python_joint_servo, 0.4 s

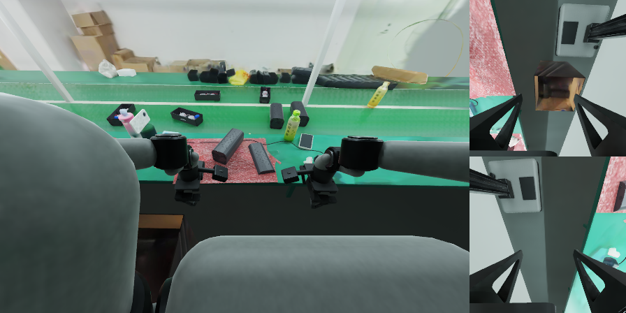R joints -53 74 -74 -141 -6 58 -58, 343 -191 196, -3 -1 -100, 100 -3 -3, 90. L joints -54 74 -74 -142 -6 59 -57, 348 188 201, 0 1 -100, -100 -3 0, 89. Torso joints 680. Base. Camera 64 61 648, 70 -1 -71, 0 -100 1
right.servo_j([-0.934, 1.288, -1.293, -2.455, -0.098, 1.017, -1.017])
right.gripper.move(0.090)
left.servo_j([-0.945, 1.288, -1.296, -2.470, -0.106, 1.029, -1.002])
left.gripper.move(0.089)
torso.move(0.680)
base.move(0.000, 0.000, 0.000)

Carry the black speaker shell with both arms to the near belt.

right.gripper.move(0.089)
base.move(0.019, 0.002, 0.003)
